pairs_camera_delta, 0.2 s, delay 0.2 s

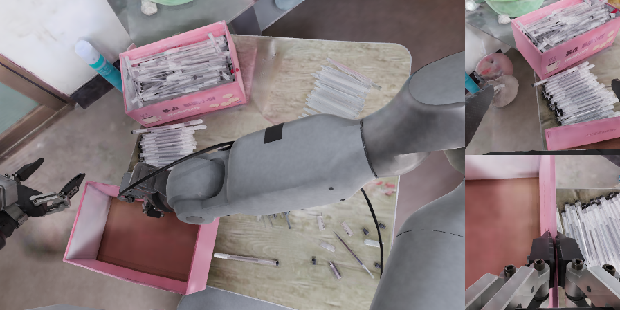R -187 85 797, -44 11 89, 21 -95 22, 6. L -337 22 735, 40 -61 68, 91 26 -31, 100. Camera 863, -25 -26 -93

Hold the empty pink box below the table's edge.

R: position x=+115 y=-5 z=-30 rotation rx=+0.1 ry=+0.0 rz=-0.4 grip=-6 | L: position x=+1 y=+1 z=+0 rotation rx=-0.1 ry=+0.1 rz=+0.1
